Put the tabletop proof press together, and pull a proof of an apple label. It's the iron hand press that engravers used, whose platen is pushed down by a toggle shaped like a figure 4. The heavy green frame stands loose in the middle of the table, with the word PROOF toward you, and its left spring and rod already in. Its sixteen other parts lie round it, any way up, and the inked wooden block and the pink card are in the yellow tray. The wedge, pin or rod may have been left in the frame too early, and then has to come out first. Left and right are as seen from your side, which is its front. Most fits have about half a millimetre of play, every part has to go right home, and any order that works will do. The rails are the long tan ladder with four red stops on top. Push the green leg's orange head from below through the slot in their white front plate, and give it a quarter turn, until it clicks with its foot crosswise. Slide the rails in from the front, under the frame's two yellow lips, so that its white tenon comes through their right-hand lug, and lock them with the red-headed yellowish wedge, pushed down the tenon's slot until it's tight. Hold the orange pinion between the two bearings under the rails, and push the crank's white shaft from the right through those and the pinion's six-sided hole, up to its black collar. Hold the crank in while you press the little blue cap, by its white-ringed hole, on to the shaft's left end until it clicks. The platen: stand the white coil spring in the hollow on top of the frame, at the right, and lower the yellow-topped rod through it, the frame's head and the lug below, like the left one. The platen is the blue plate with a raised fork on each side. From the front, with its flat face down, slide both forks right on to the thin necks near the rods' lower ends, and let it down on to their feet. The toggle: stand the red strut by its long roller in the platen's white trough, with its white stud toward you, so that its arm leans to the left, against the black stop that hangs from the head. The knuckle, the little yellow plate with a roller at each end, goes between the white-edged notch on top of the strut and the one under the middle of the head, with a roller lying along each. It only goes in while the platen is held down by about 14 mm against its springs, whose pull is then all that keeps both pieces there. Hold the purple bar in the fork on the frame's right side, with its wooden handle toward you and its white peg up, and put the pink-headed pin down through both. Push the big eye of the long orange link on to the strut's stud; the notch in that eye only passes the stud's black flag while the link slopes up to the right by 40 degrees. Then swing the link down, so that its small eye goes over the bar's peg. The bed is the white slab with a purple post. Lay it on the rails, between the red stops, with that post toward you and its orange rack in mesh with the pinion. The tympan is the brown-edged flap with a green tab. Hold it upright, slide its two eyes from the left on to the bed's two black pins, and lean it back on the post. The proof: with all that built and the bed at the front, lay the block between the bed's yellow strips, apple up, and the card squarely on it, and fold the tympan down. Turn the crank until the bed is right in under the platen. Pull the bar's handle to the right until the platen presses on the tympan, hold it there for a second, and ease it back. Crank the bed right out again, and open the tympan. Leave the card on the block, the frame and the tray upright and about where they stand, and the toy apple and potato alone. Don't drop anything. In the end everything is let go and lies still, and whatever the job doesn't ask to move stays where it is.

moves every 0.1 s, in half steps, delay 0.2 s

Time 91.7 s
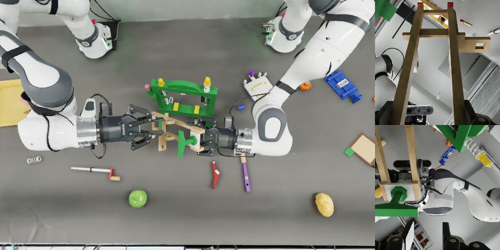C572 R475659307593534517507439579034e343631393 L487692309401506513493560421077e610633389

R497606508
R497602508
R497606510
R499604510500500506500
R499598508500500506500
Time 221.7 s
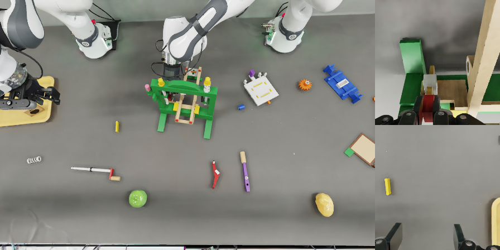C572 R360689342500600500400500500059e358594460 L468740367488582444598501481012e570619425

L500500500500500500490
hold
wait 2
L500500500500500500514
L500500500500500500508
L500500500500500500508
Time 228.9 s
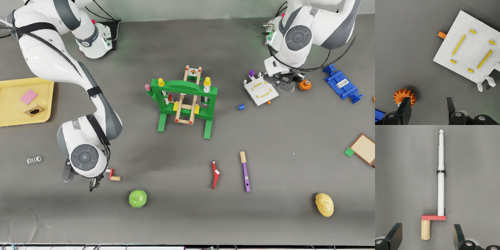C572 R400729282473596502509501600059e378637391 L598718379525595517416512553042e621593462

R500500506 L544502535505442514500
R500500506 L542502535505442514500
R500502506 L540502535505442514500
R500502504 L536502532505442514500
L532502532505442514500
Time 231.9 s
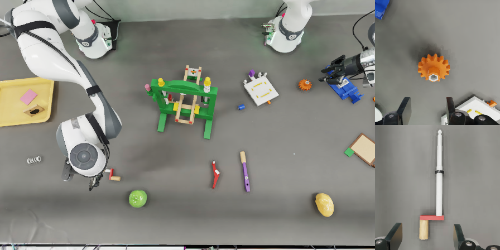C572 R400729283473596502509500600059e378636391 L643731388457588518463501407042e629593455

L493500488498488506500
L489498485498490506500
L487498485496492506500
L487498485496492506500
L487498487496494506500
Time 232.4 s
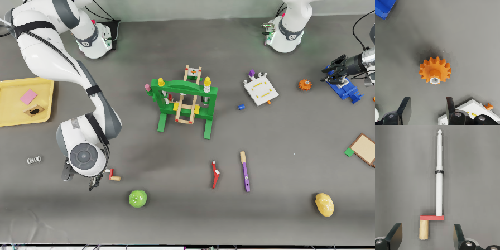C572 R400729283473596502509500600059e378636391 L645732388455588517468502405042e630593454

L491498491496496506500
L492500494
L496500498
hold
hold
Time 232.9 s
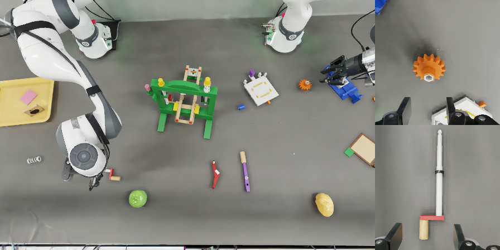C572 R400729283473596502509500600059e378636391 L643731386452587514472500404042e630593454

hold
hold
hold
hold
hold
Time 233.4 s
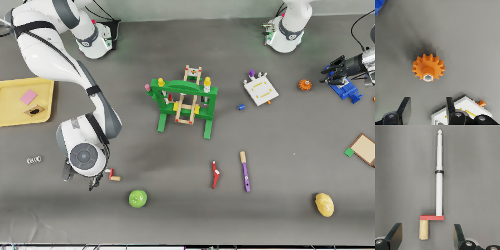C572 R400729283473596502509500600059e378636391 L643731386452587513471499404042e630593454

hold
L496510502
L494518504
L490540507
L483560511
L479572513500502498500
L479574515
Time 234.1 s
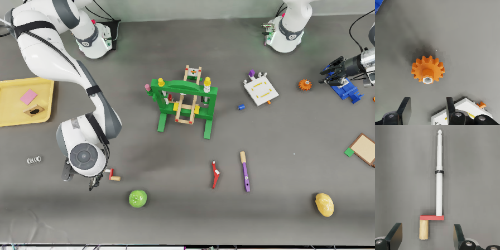C572 R400729283473596502509500600059e378636391 L643734386452587512471498404042e630593452

L479564513
L485542509
L486532505
L486526501
L484524501
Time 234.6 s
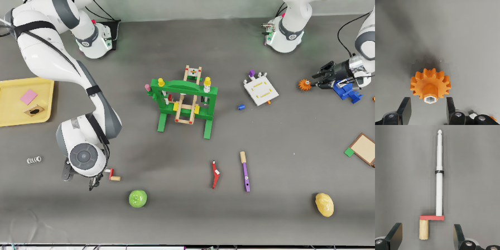C572 R400729283473596502509500600059e378636391 L640746389452587513471498404042e631595443

L484522503
L484520505
L484520503
L484516503
L484514503
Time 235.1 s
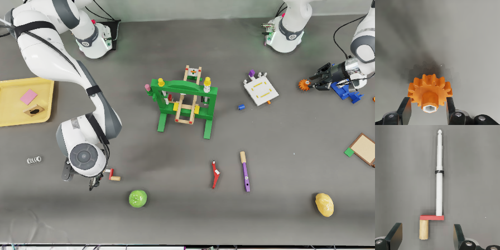C572 R400729283473596502509500600059e378636391 L639750389452587513471498404042e630596439

L486512503
L486510501
L488508501
L490504501
L490502501
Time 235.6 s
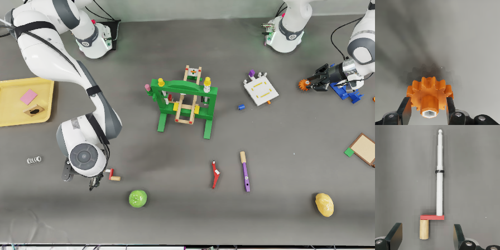C572 R400729283473596502509500600059e378636391 L638752389452587513471498404042e630596437

L490502501
L490502499
L490500499
L494500500
hold
hold
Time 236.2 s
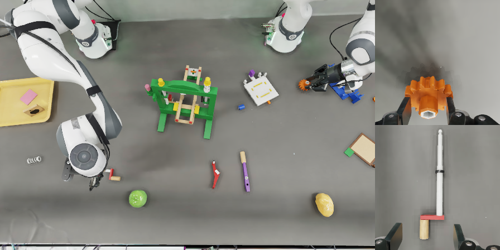C572 R400729283473596502509500600059e378636391 L637752390453587513470498405042e630596436

L500498500500500500460
L500498500500500500460
L500498500500500500460
L500498500500500500474
L500498500500500500477
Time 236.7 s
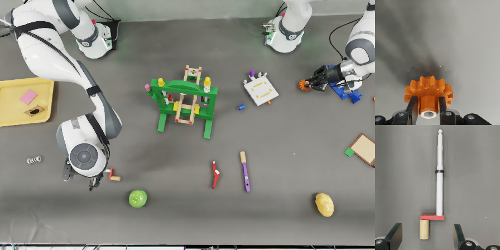C572 R400729283473596502509500600059e378636391 L637752390453587513470498405024e630596436

L500498500500500500477
L500498500500500500477
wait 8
R496498506502496498500 L500492500
R491494511502492498500 L500484500
R482484525502482496500 L498466500
R474476538504472494500 L498450500498500498490
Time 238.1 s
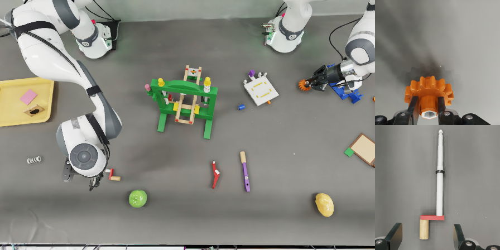C572 R400729283473596502508500600059e378635391 L637752389453587513470498405023e630596437

R462462560504462492500 L489438491498506496490
R453452577506456492500 L479432483496510494490
R448446593507452490500 L462442464493518490490
R450444601507450490500 L449458447489524485490
R463460586504464492500 L458476461493520488490
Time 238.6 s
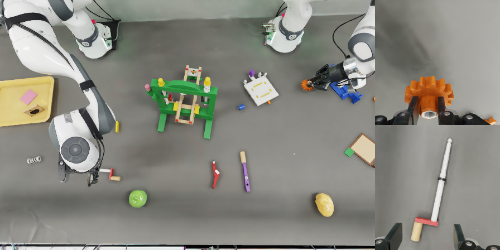C572 R396725286475597500487497599059e375628395 L636746386455589511467495406023e629594444

R467466584503466492500 L461492455493522484490
R471470580503464492500 L465502448491526481490
R475478573503466492500 L473504450491524481490
R471474574504466492500 L468506440489526479490
R469468578505462490500 L466506430489528479490
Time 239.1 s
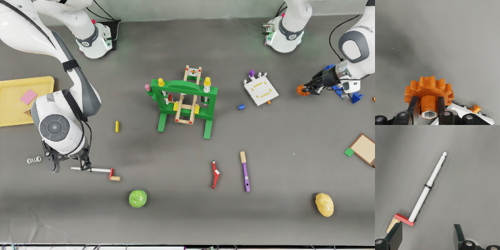C572 R388717296478598497462494592059e368615406 L626741376463593509453490413023e626593448

R476472571503468490500 L474508436491524481490
R475468577503468488500 L470512430491526479490
R477468583505466486500 L469516424491528477490
R481472577505470486500 L472518432493524480490
R479470579505468486500 L467518426491524479490
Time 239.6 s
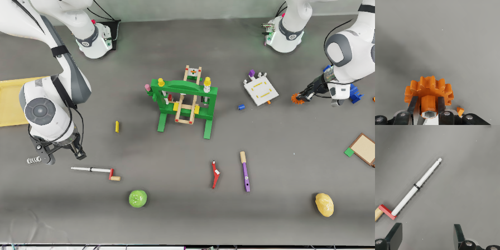C572 R382712304480598496441492581059e364607416 L618740365474597504437487423023e623594446

R477468579503464486500 L465520422489526477490
R481474573503470488500 L470520430491524479490
R479470575503468488500 L465520426491524479490
R477468579503466488500 L461520419489526479490
R483474571503470488500 L468518428491524481490
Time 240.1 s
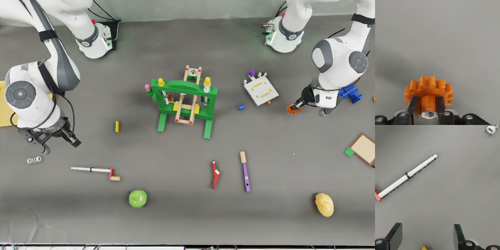C572 R376706313485599496424491565059e361601426 L610741353486599498424488436023e619595440

R479472573503470488500 L463520424489524481490
R477470577503466488500 L461520419489526479490
R479474571503470488500 L466520428491522481490
R473470578503466488500 L463524422489524481490
R469466584505464488500 L461528419487526481490
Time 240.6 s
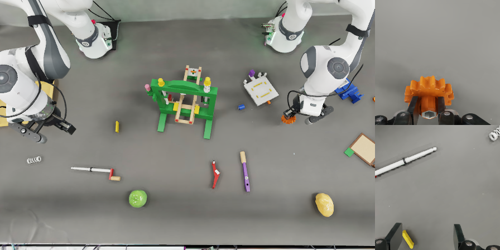C572 R371701321490599496411492545059e359598436 L603741341495599491413491452023e615597433

R477474575505472490500 L474528434491518483490
R477474575505474490500 L479534447495514486490
R481476571503474490500 L491536457497510488490
R482478569505474490500 L499536460497508490490
R486484557503482490500 L504532468499504492490
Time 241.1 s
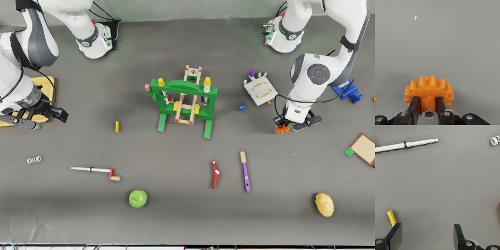C572 R365695329493600498403494524059e358595446 L594743332501599484406495465023e611600426

R491486554503486490500 L510530475501502492490
R493490550501486490500 L511530481501500492490
R495492548503488490500 L511528483500500494490
R495492546501490492500 L511528485
R497492544501492492500 L511528485
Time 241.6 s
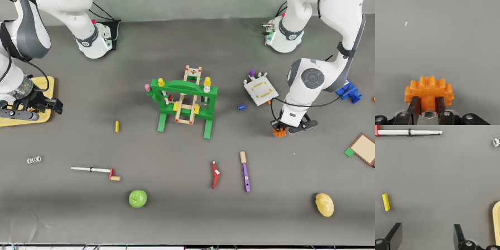C572 R362691335496600499401496509059e358595452 L593746329503598482405497468023e610602423

R499494540501494492500 L511526487
R499496540501494492500 L511526487
R499496540501494492500 L511526487
R502496538501496490500 L511526487
R504498534501498492500 L511524487
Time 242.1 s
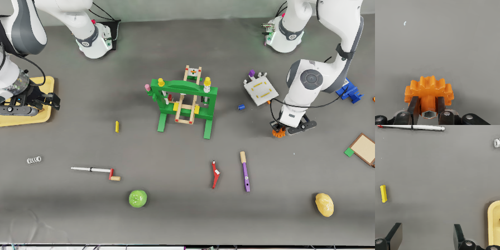C572 R360690338496600500400496502059e358594455 L593747329503598482405497468023e609603421

R506500530501500492500 L511522487
R508502529501502492500 L511518487
R508502529501502492500 L511518487
R508502527499504492500 L509516487
R504500524498504494500 L507512490
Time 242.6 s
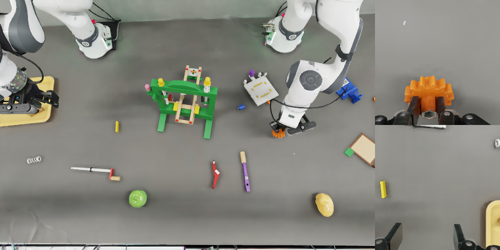C572 R359689339497600500400497499059e358594456 L594749328503598482405497468023e609603420

R501500518 L502508494
R501498508
L500498502
R502502494 L500494504
R503504490 L502494506
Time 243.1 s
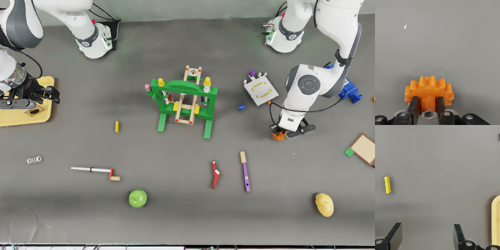C572 R360689343500600501400500501059e358594460 L594751326505598482405499468023e608605417

R501504490 L502494506
R501504492 L502494506
R501504492 L500494506
R500504494 L500494506
R500504494 L500494506
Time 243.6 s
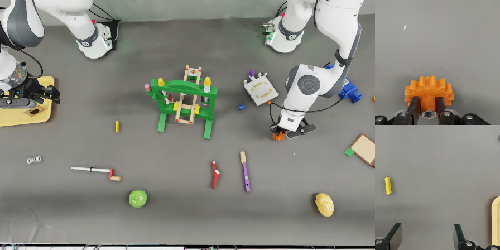C572 R360689343500600500400500501059e358594460 L594751326505598482405499468023e608605417

R500504494 L500494506
R500502494 L502496506
R500500496 L501498508
R500498496 L501500508
R500496496 L502500506
R500494496
R500494498
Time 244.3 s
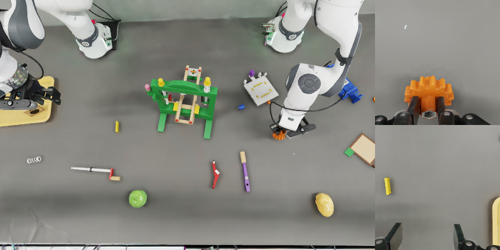C572 R360690343500600500400500501059e358594460 L594750327505598482405499468023e608604418

hold
hold
L500502498
hold
L500506498
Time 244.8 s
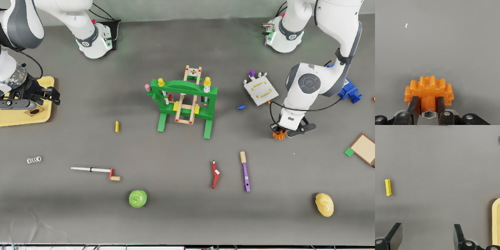C572 R360689342500600499400500501059e358594460 L595750327505598482405499468023e608604418

L500508498
L500512498
L500516498
L500518498
L500522496
L498522494
L499524492
L499522492
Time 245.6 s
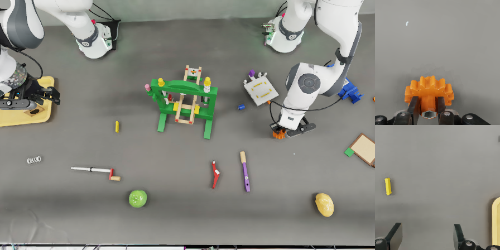C572 R360689342500600500400500501059e358594459 L595751328505598483405499468023e608604418

L499522490
L497520488
L497518488
L497516488
L497516486
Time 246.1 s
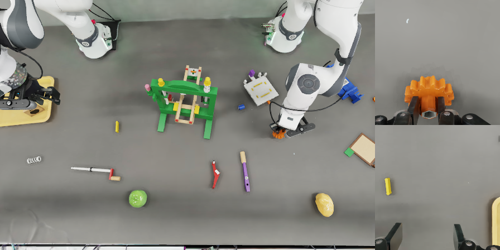C572 R360689342500600500400500501059e358594459 L595752328505599484405500468023e608605418

L497514486
L497512488
L499506490
L498504494
L500504496
L500500500
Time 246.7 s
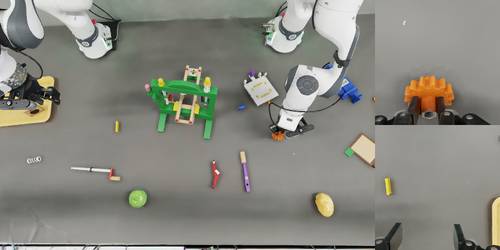C572 R360689342500600500400500501059e358594459 L594753327505598482405499468023e607606416

L500500500
hold
hold
L500500502500500500522
L500500502500500500522
L500500502500500500522
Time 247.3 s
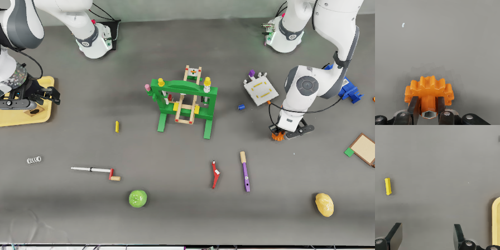C572 R360689342500600500400500501059e358594459 L594753326505598482405499468023e607606416

L500500502500500500515
hold
L500494500
L500494500
L500494500
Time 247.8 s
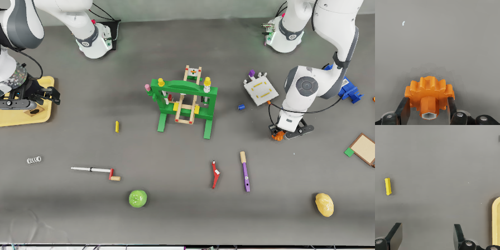C572 R360689342500600500400500501059e358594459 L594754327505598482405499468045e607606416

L500494500
L500494502
L500496502
L500496502
L500496502
L500496502
L500496502
L500496502
L500498504
L502498504
L502500504
L502500506
L502500506
L502500506
L502500504
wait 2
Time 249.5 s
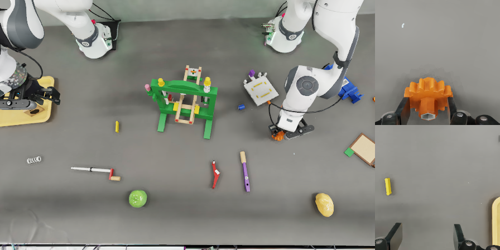C572 R360689342500600500400500501059e358594459 L594754326505598482405499468045e607606416

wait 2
R502504494500502502500 L500492502
R507508488500506502500 L500486504
R516518475498518504500 L499466508
R523526459496526506500 L497448510
R530536440494536508500 L497436512502504502500
R533544428493542510500 L499428510502508506500
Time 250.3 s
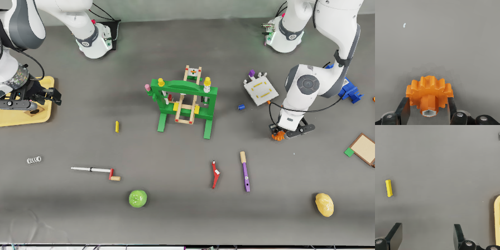C572 R362690342500600500400500507059e358594458 L594751327505598482405499468045e608605418

R535550420493548510500 L502440506503520510500
R535552416493548510500 L506456500507530516500
R533550414493550510500 L508478493509538523500
R533548414493550510500 L513494485510542527500
R535548414493550510500 L512500475510546529491
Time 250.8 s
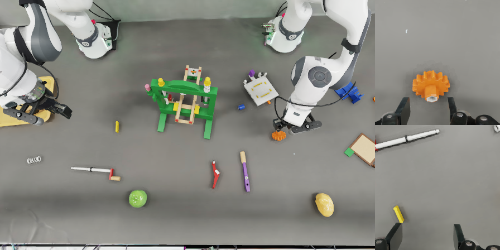C572 R370697332496600497407497536059e359595448 L595740328499599483403495476045e612600425

R538548412491548509500 L508502466510548529491
R540548412491548509500 L503502458510548531491
R542548412491548509500 L499508454510548531500
R541548414491548509500 L495512452510548533500
R541548414491550509500 L493516449510548533500
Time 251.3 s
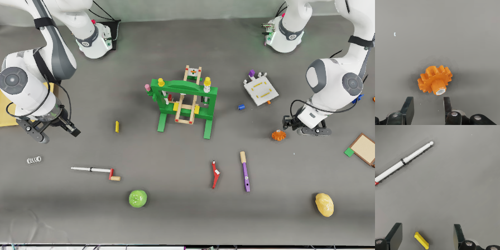C572 R377706320490599496425494566059e360599432 L600737328482598494402482503036e617600424

R539548414493550510500 L493516447510548535500
R535548416493550512500 L493516445510548537500
R533548416493550512500 L492514443508546537500
R533548416493550512500 L492514441508546539500
R535548416493550512500 L490512441508546539500
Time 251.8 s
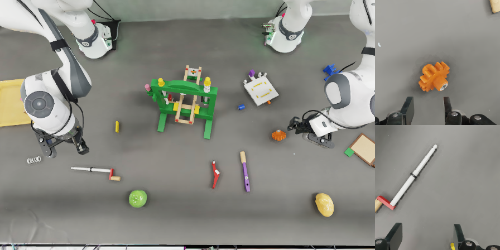C572 R386714307485599496451496587059e363607417 L603737325469594511410467530036e622605416

R533546414493548514500 L492512441507546541500
R533546414493548514500 L494514441508546539500
R531542418495544514500 L496516444506544536500
R522534431495534512500 L495518450504536530500
R516530439495528510500 L497518452502534528500
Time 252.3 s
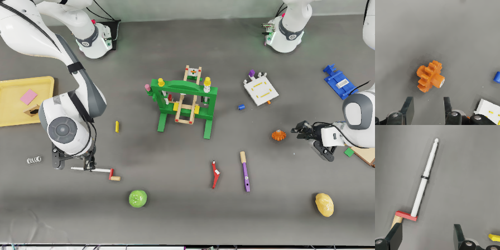C572 R395722296480598500483497599059e370618403 L605735321458586529429449548036e627614404

R511524447495524510500 L497516458502532526500
R509518454496522508500 L497514460502532526500
R506512462496516508500 L496514462500524524500
R506510468496512506500 L497516460500528526500
R504510474498510506500 L498516462500530528500
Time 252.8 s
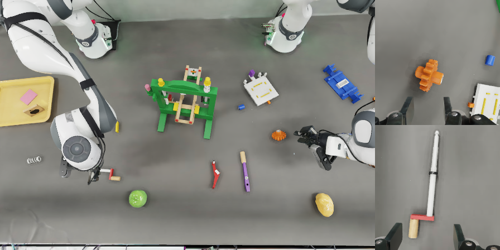C572 R399727287476597502502498600059e375630394 L607735318456579541445439557036e631625395

R503508478498508506500 L500516462502532528500
R501508482500504504500 L501518458502532530500
R499506486 L501518456502534530500
R499504490 L499522460500524528500
R497502492 L496524462498518524500
